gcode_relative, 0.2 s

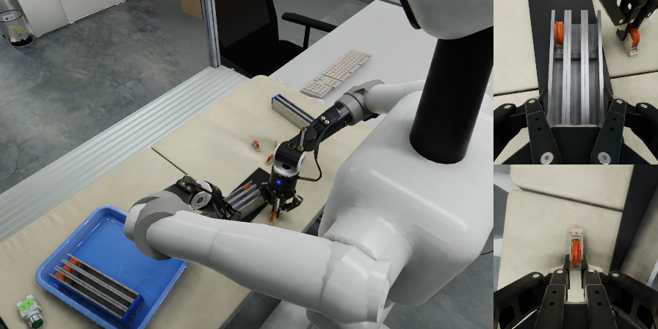R 288 -68 15, -4 20 -98, 98 18 0, 14. L 389 22 43, -10 -53 -84, -98 17 0, 64. Camera -22 428 881, 43 -50 -75, -76 -65 0

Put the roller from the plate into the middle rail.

T1 G91 G1 X1.4 Y0.4 Z2.4 A0.1 B-0.1 C-0.1 S0.8
T2 G91 G1 X0.0 Y0.0 Z0.0 A0.0 B0.0 C0.0 S23.3
